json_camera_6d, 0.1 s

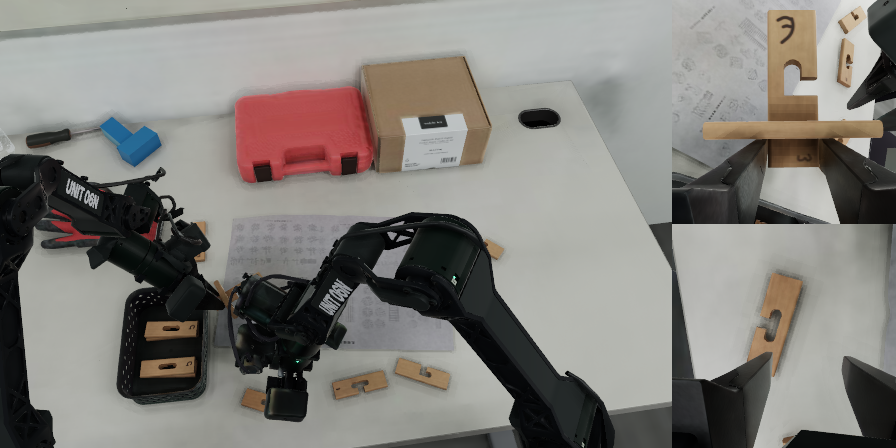R -85 239 899, -28 56 78, 4 -81 59, 43. L -197 124 917, 68 52 52, 40 33 -86, 28. Camera 949, 0 -56 -83
{"right": {"position": [-0.085, 0.239, 0.899], "rotation": [-0.960, -0.196, -0.201, 0.042, -0.808, 0.588], "gripper": 0.043}, "left": {"position": [-0.197, 0.124, 0.917], "rotation": [0.613, -0.790, -0.013, 0.403, 0.327, -0.855], "gripper": 0.028}}

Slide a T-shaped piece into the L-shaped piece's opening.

{"right": {"position": [-0.084, 0.258, 0.901], "rotation": [-0.969, -0.240, -0.063, 0.159, -0.795, 0.586], "gripper": 0.043}, "left": {"position": [-0.197, 0.124, 0.917], "rotation": [0.613, -0.790, -0.013, 0.403, 0.326, -0.855], "gripper": 0.000}}
